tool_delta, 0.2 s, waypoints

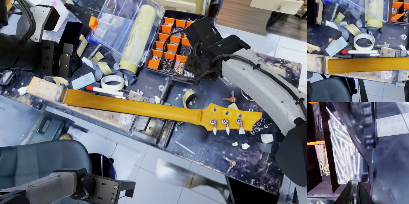R 84 640 353, -9 92 38, 88 25 -40, 7. L -262 408 267, 11 89 43, 97 -1 -23, 98. Camera 721, -9 93 35, 100 10 0

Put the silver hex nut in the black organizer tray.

R501442511504513482493
